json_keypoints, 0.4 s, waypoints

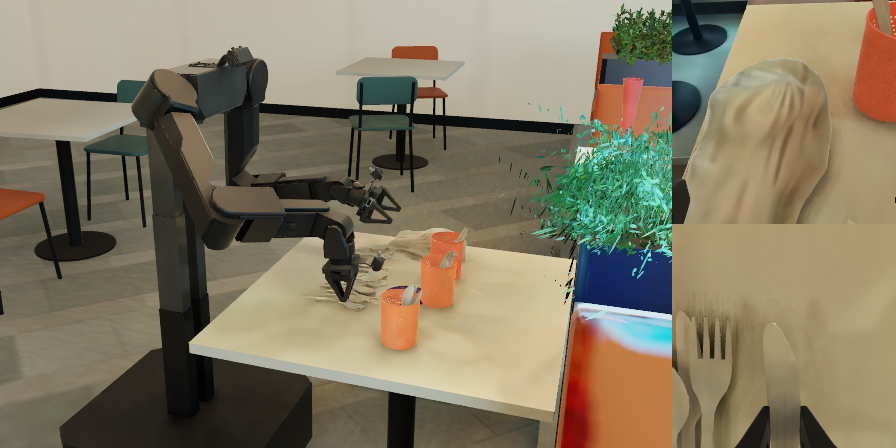R 447 -178 50, 9 -1 -100, 5 -100 1, 14. L 440 251 117, 92 5 -38, 4 -100 -2, 99. Camera 1003 -1722 833, -33 88 -34, 94 35 0
{"right": {"points": [436.5, -176.6, 169.6, 446.6, -160.9, 49.9, 448.3, -194.7, 50.4]}, "left": {"points": [328.8, 244.6, 162.4, 442.2, 191.2, 115.4, 437.0, 310.0, 118.3]}}

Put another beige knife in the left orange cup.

{"right": {"points": [439.6, -161.9, 182.5, 453.3, -148.4, 63.3, 455.1, -175.9, 63.6]}}
